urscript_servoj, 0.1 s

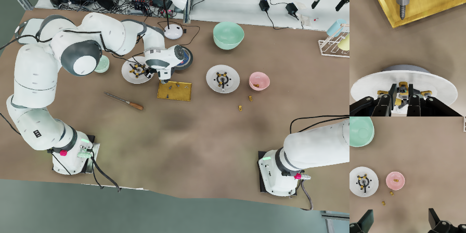R joints 5 -3 -7 -90 0 85 1, 521 -539 510, -2 0 -100, -3 -100 0, 88. L joints -44 37 -3 -106 41 117 37, 478 215 52, 21 57 -79, -94 34 0, 22. Camera -230 -12 1044, 40 3 -92, 9 -100 1
servoj([0.0931, -0.0610, -0.1225, -1.5761, 0.0003, 1.4852, 0.0201]) # right
rq_move(0) # right
servoj([-0.7682, 0.6464, -0.0522, -1.8479, 0.7083, 2.0448, 0.6459]) # left
rq_move(191) # left

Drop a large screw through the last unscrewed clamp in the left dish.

servoj([-0.7662, 0.6000, -0.0585, -1.8637, 0.6965, 2.0166, 0.6667]) # left
rq_move(192) # left
